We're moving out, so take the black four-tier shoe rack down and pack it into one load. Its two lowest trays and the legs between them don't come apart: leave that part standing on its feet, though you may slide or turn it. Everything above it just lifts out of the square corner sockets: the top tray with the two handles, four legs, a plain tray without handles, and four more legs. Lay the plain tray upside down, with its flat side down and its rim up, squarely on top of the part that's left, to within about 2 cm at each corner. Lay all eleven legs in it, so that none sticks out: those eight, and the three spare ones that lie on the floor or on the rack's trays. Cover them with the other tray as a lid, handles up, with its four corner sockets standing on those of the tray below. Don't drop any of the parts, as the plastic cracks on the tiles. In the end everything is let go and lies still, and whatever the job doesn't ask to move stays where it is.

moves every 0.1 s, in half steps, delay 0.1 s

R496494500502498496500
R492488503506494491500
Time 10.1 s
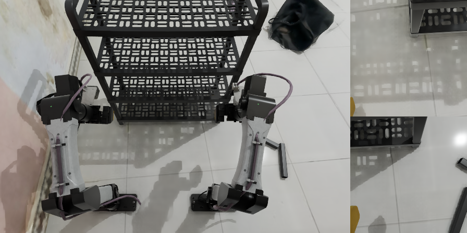C559 R554666352501591542600499500094 L426669354504589546600496498094

R483472506514488484500
R475458509521484477500
R468438509527480468500
R467428507531480464500
R469422508532480461500
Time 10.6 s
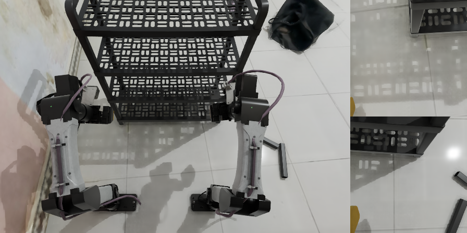C559 R548662353505586550599488511094 L426669354504589546600496498094

R474416507533484458500
R477412508534486457495
R478412507536488456495
R480410506536490456500
R480408506536490456500
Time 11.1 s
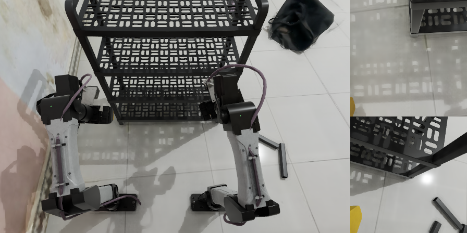C559 R538652355514574566590462523090 L426669354504589546600496498094

R478404507537490458500
R477406508534490457500
R473410510534490457500
R468414513531490456500
R461416510529488456495
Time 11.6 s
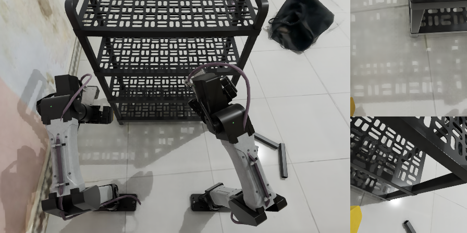C559 R529638357519554582573437524090 L426669354504589546600496498094

R459414510529488456495
R456412505529486456500
R454414503529486456500
R451416501528484454500
R450418499525484453500
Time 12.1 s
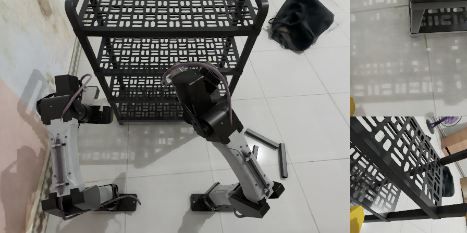C559 R517624360516533593552417521086 L426669354504589546600496498094

R448420500524484452500
R444422502524484452500
R442428509523484450500
R439430515522482448500
R448440533520484449500
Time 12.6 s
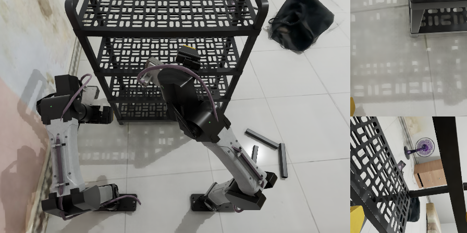C559 R504610362508513599526404511086 L426669354504589546600496498094

R452446547518486453500
R469462536511488465500
R480472546509492473500
R488472552508494483500
R491472553510494489500
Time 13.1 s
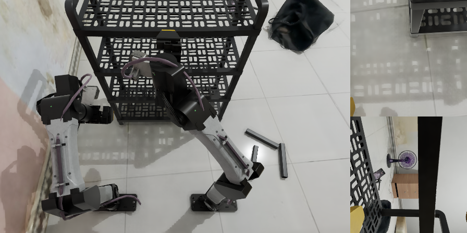C559 R497604372503504600502400504086 L426669354504589546600496498094

R491480549507494493500
R492484540505494497500
R497482533506496501500
R500482526504496502500
R501484521
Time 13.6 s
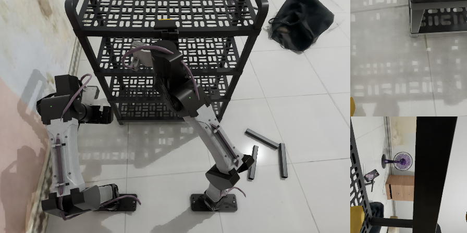C559 R496604381501503600497400503086 L426669354504589546600496498094

R502486518
R502490518
R500492519
R501492513
R502490506
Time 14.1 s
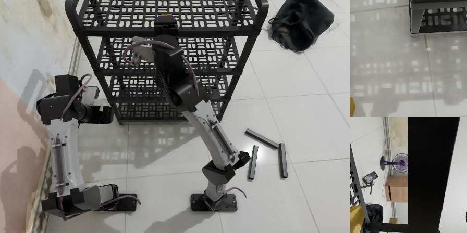C559 R495603385501502600497400502086 L426669354504589546600496498094

R504490502
R506488501
R505490497
R506492494
R506492494
R506492494
R506490494
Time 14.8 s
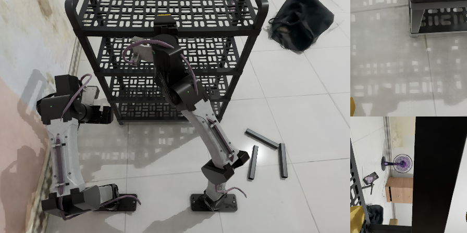C559 R495604386500503600497400503086 L426669354504589546600496498094

R506490494
R506490494
R506490494
R506490494
R506490494
R507490493
R507488493
R507488493
R509486492
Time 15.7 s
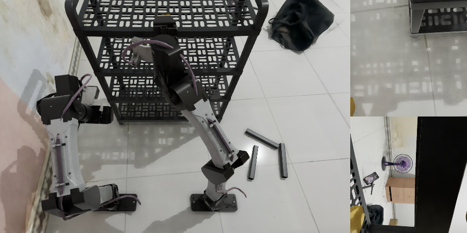C559 R495604386500503600497400503086 L426669354504589546600496498094

R508486490
R509486492
R509486492
R508486490
R509486492
R508482490
R508478490
R509474487
R507470489
R501480494
R497490499
R495500503
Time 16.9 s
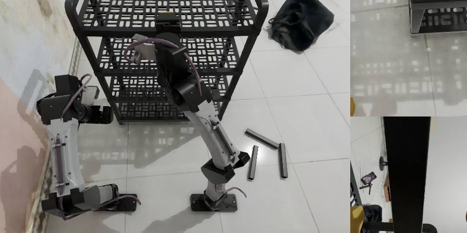C559 R496600384500501600498400501086 L426669354504589546600496498094

R495500503
R495498503
R495498503
R498498504
R498498501
R498496501
R497496502
R498496501
R497496499
R496496500
R496496500
R498496501
R498496501
R498496501
R498496501
R498496501
R496496500
R496496500
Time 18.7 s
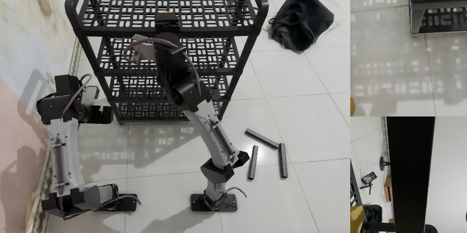C559 R496601384500502600498400502086 L426669354504589546600496498094

R498498501
hold
hold
R498500501500500500460
R498500501500500500460
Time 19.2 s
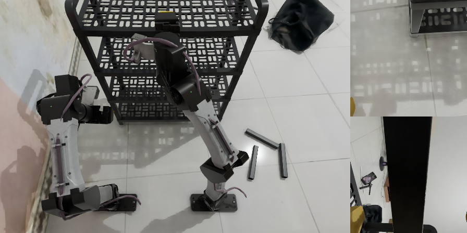C559 R496600384500501600498400501075 L426669354504589546600496498094

R498500501500500500460
R498500501500500500460
R498500501500500500465
R498506501497502499483
R498506501497502499483
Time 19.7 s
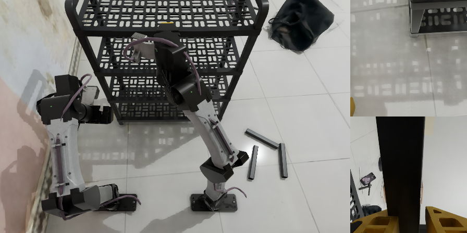C559 R496599384500501600499400501018 L426669354504589546600496498094

R499506503499502498483
R509484492504502502490
R517462482510500508490
R517454482511500507490
R517446482513500506490
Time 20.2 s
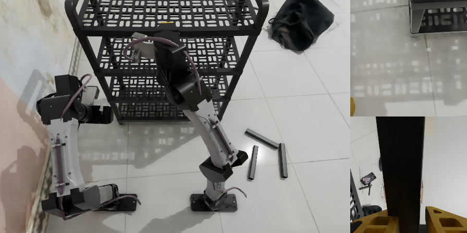C559 R496599384500501600499400501018 L426669354504589546600496498094

R515444483513500506490
R516442480514500508490
R518448479514500508490
R519452478514500510490
R521454477514500510490
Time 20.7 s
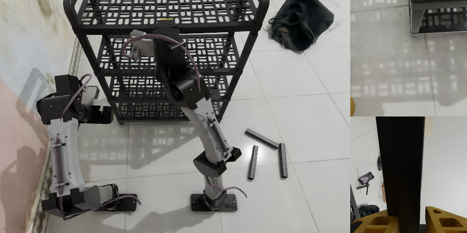C559 R495597385500501600497400501018 L426669354504589546600496498094

R521454477514500510490
R516462480511500510490
R514468484510500508490
R510472486507500507490
R510478489506500506490
R507480493506500506490
R506486494505500504490
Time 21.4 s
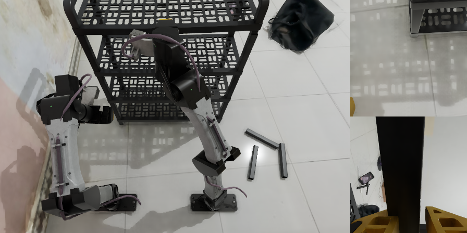C559 R495597385500501600497400501018 L426669354504589546600496498094

R504488495
R504488495
R507486493
R510482489
R509482487
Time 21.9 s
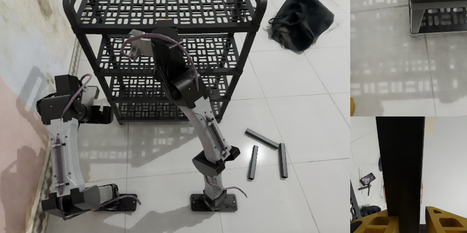C559 R495598386500501600498400501018 L426669354504589546600496498094

R510480486
R511480488
R511480488
R510480486
R510480486
R511480488
R511480488
R510480486
R510480486
R511480488
R511480488
R510480486
R510480486
R514474484507500503490
R519470481509500506490
R525458472513500509490
R531448464514500510490
R543430449518500510490
R555416437523502509490
R576406421526506507490
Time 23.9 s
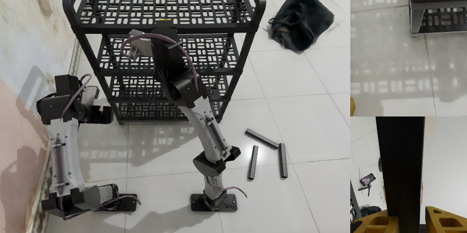C559 R494598386500501600498400501018 L426669354504589546600496498094

R593398412529510508490
R585410422525510510490
R594424424523516509490
R598440426517520508490
R586454438512518504490
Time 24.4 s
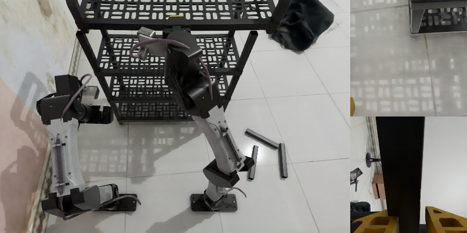C559 R504589377503492600497400492018 L426669354504589546600496498094

R595458437513522506490
R606462435511526507490
R614464433511530507490
R622462427513534509490
R625464428511534510490
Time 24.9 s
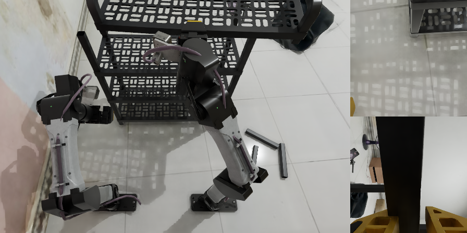C559 R517588371516491598493401492018 L426669354504589546600496498094

R623466429511534510490
R621470433510536508490
R616476436506536506490
R607480441506534506490
R606476442508532505490
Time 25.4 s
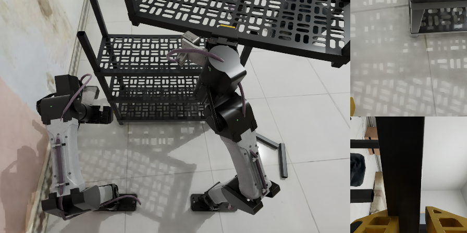C559 R537585362538490592492401492018 L426669354504589546600496498094

R603470439511532507490
R606468435511532507490
R578470443511522507490
R579466445514522508490
R586460445517524508490
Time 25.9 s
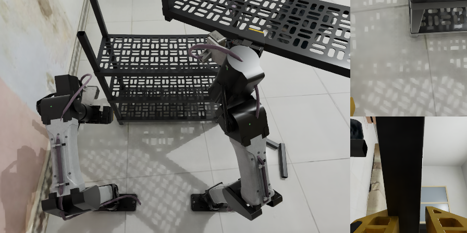C559 R553585357556491582490401496018 L426669354504589546600496498094

R588458444519526507490
R590460455519526507490
R586470471515526505490
R573476480515520505490
R568480488514516503490
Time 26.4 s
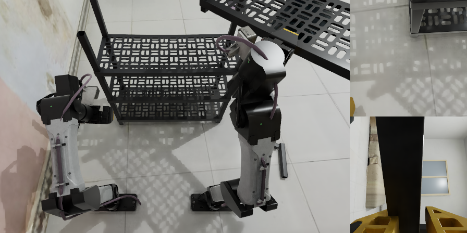C559 R572583352574490567490401497018 L426669354504589546600496498094

R571480488514516503490
R571478485515516502490
R570484491515514502490
R567490498515510502490
R568496506514510500490
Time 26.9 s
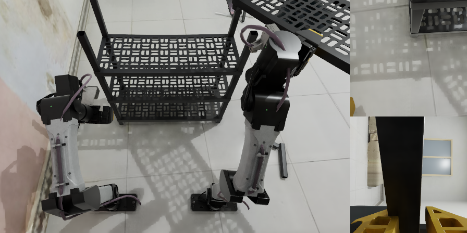C559 R589585353584492553490400501018 L426669354504589546600496498094

R546494506514504500490
R545504514512502500490
R551510520510500501490
R563514524510502501490
R543506515512500500490
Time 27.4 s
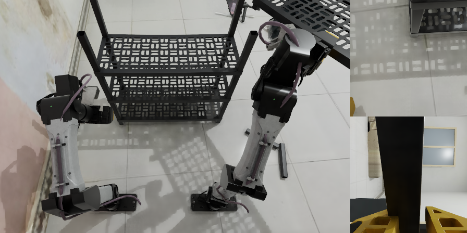C559 R603590357589493546492400502018 L426669354504589546600496498094

R536510520513496499490
R537512521513492499490
R545514519513494499490
R546520523513492499490
R540522526513490499490
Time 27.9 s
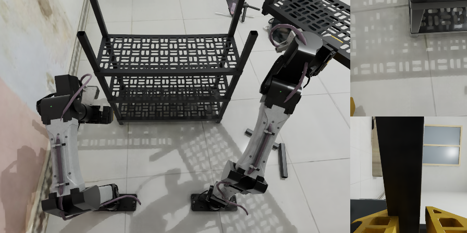C559 R614598363589495545493400503018 L426669354504589546600496498094

R533522529512488497490
R519508519512488497490
R512498511512490497490
R508490505514492496490
R507484500516494495490
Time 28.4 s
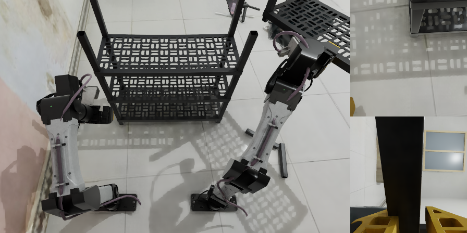C559 R622608371587498549495400504018 L426669354504589546600496498094

R508486497516494495490
R507486496514496496490
R502480492514496496490
R499476491514496496490
R499474491516496495490
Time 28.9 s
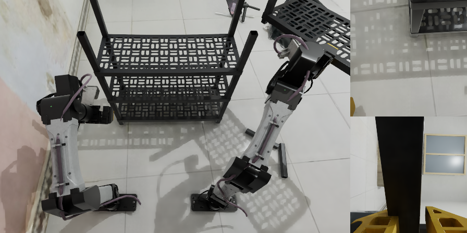C559 R624611373586498551495400503018 L426669354504589546600496498094

R502476492516498495490
R501476490514498496490
R500474486514498496490
R498470482514500496490
R495468482516500495490
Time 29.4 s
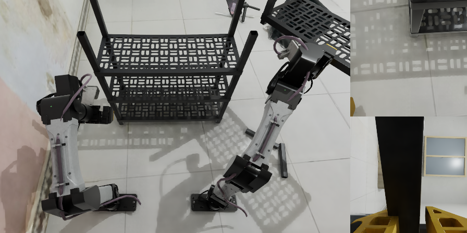C559 R625613375585498553496400503018 L426669354504589546600496498094

R495464482516500495490
R493464481513500494490
R489462479513502494490
R489460479513502494490
R489460479513500494490
R489460479513500494490
R490460480513500494490
R490460480513500494490
R488460481513500494490
R487458480515500493490
R489458479515500493490
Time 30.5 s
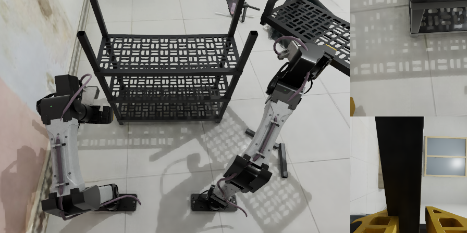C559 R625614375585498553496400503018 L426669354504589546600496498094

R490460480513500494490
R488460481513500494490
R487458480515500493490
R487458480515500493490
R489458479515500493490
R500500500500500500490
hold
R499494498
R495478492507500496490
R489462483512500492490
R488458481512500492490
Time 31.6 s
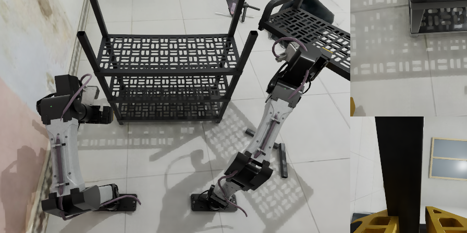C559 R626619377585504553499400509018 L426669354504589546600496498094

R487448475516500492490
R483428466523500488490
R478418462526500486490
R478420462525500487490
R478430462521500489490
R478434462520500490490
R478434462520500490490
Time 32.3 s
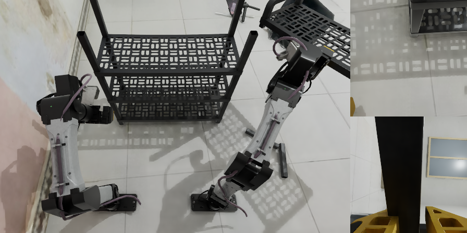C559 R626617377585501553498400506018 L426669354504589546600496498094

R478434462520500490490
R478434462520500490490
R478434462520500490490
R480442465518500491490
R485456472513500494490
R491480486506500498490
hold
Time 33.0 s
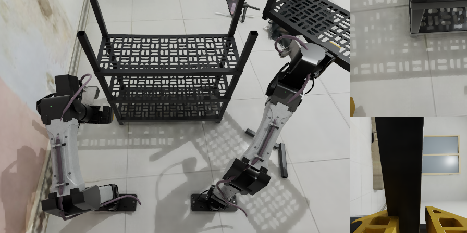C559 R623608372585492552493400497018 L426669354504589546600496498094

R505510508
R505510508
R505510508
R505510508
R505510508
R505508508
R505508508
R504508507
R504508507
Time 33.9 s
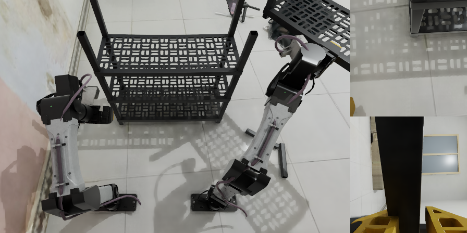C559 R623607372585492552493400496018 L426669354504589546600496498094

R510524515497498502490
R515540524495496503490
R523564535495494503490
R531580542493494504490
R534590547493492504490
R533594548493492504490
R532600551493492504490
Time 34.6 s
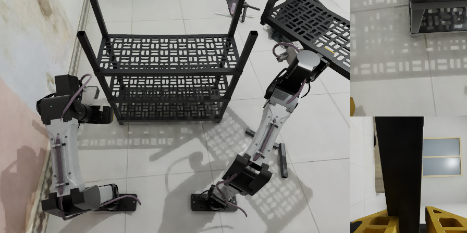C559 R627617377584493554493400496018 L426669354504589546600496498094

R527584542492494505490
R523586540492494505490
R519586538495494503490
R520592539497494502490
R518578531495496503490
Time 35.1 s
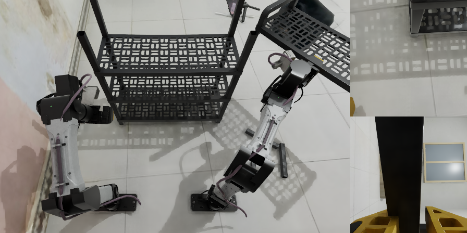C559 R630632384582494558494400497018 L426669354504589546600496498094

R516586533493496504490
R511590533495496503490
R508596535495496503490
R505582530493496504490
R502588532492498505490
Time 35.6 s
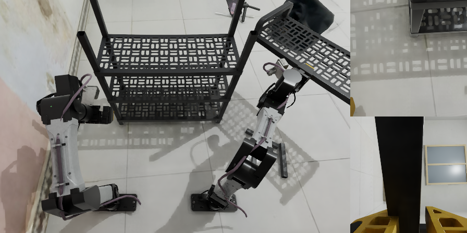C559 R632646388581495559495400498018 L426669354504589546600496498094

R497590533495498503490
R495596537
R493584530493498504490
R495592529492500505490
R494592525495500503490
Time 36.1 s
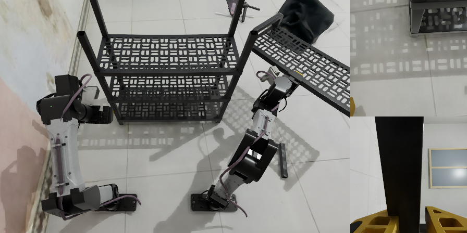C559 R631660393580496560496400499018 L426669354504589546600496498094

R494598528
R495586522493502504490
R493592523492502505490
R492592521493502504490
R492598524
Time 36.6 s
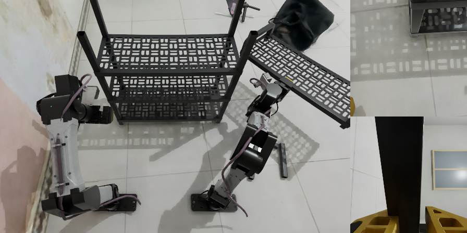C559 R630673397579497561496400499018 L426669354504589546600496498094

R495584518493502504490
R493592519492502505490
R491592520495502503490
R489598524
R488586519493500504490
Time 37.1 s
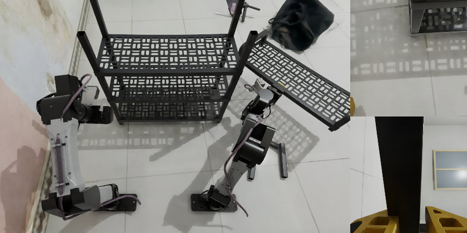C559 R629686401579496561496400498018 L426669354504589546600496498094

R488594522492498505490
R490590525495498503490
R488592529
R488600536497496502490
R489594542
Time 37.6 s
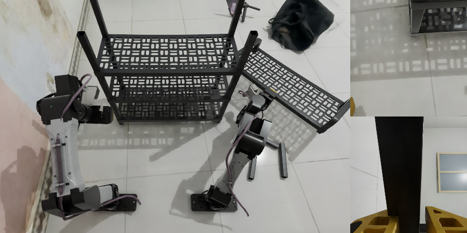C559 R627703406578499562498400500018 L426669354504589546600496498094

R493562538
R495552534503498501490
R495550529504498502490
R499536524
R499550517499500506490
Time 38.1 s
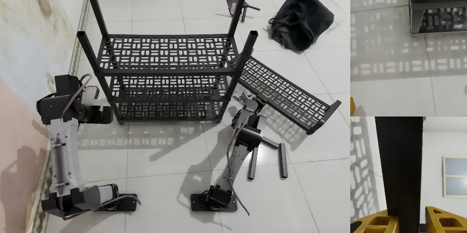C559 R625719410577502564500400503018 L426669354504589546600496498094

R498556515495500508490
R499552513495500508490
R499552513495500508490
R498540511497500507490
R498530511496500505490
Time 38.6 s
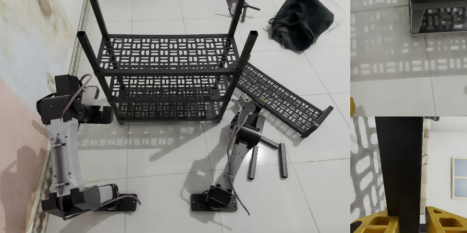C559 R625729411577508564505400506018 L426669354504589546600496498094

R498524511
R496522509
R496522509
R495524508
R496518509494498502514
R499514510493498504500
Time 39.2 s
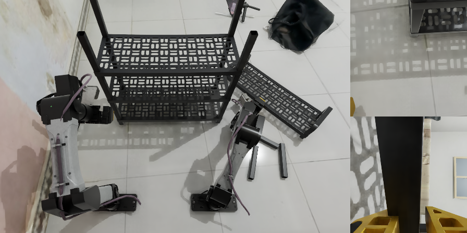C559 R625729411577509564506400506018 L426669354504589546600496498094

R502502515491498508508
R505490516490498511500
R509478518491498515509
R512474519491498520511
R510482520489496524514
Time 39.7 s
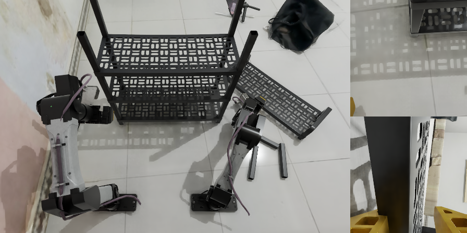C559 R625732412575521562514402516035 L426669354504589546600496498094

R511492517487496525508
R515500512487498525508
R517506508486500526505
R518520505482500528506
R517534501479500527500
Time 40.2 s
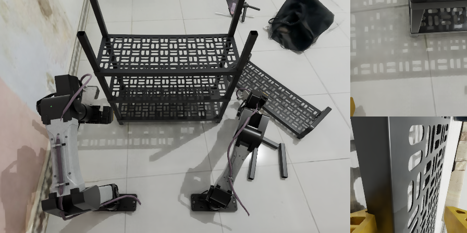C559 R626732414570542559530409529050 L426669354504589546600496498094

R515558498476502529506
R513576494474502531500
R510578494479502523500
R508580490481502522500
R504582488476500522500
